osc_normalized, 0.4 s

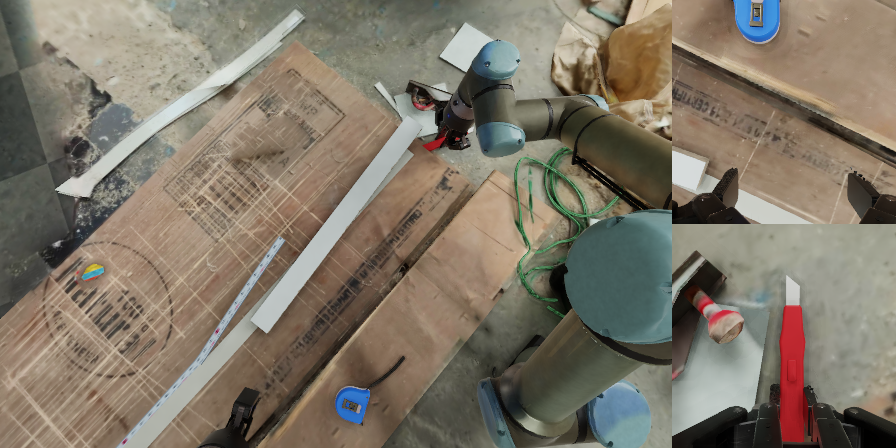R 553 -489 -34, -3 6 -100, -94 35 5, 20. L 424 262 172, 0 0 -100, -47 88 0, 87. Camera 484 -23 842, 12 -12 -99, -70 -71 0

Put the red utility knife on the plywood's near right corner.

[-0.096, -0.140, 0.130, 0.000, 0.000, 0.000, 1.00, 0.000, 0.000, 0.000, 0.000, 0.000, 0.000, -0.99]
